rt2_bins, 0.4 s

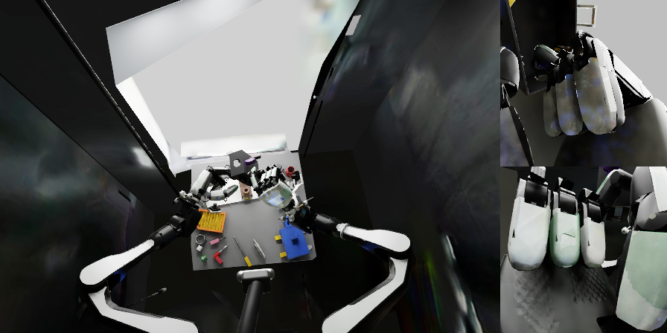R 478 -10 298, 46 79 -40, 3 -46 -89, 11, tips 48 86 67, 52 52 73, 23 78 2, 36 76 -13, 48 75 -28. L 455 64 264, 5 -92 38, 100 6 2, 16, tips 30 -96 63, 34 -58 69, 9 -85 -1, 27 -83 -16, 40 -82 -29. Camera 74 8 1189, 43 0 -90, -4 -100 -2

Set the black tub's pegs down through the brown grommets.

0 128 128 129 128 128 128 255 128 128 128 128 128 128 128 128 128 128 128 128 128 128 128 128 128 128 128 128 128 220 128 128 128 128 128 128 128 128 128 128 128 128 128 128 128
